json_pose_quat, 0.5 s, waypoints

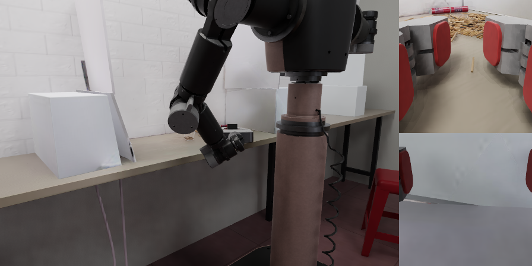R 420 -416 311, 31 1 -95, -95 0 -31, 106. L 419 -99 29, 74 -67 -9, -67 -74 -2, 35. Camera -456 808 258, 76 -62 -19, -64 -77 0
{"right": {"position": [0.420, -0.416, 0.311], "rotation": [0.114, -0.701, 0.696, -0.109], "gripper": 0.106}, "left": {"position": [0.419, -0.099, 0.029], "rotation": [0.239, 0.685, -0.272, 0.633], "gripper": 0.035}}

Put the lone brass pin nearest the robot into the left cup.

{"right": {"position": [0.419, -0.417, 0.309]}, "left": {"position": [0.417, -0.102, 0.027], "rotation": [0.239, 0.684, -0.273, 0.633], "gripper": 0.039}}
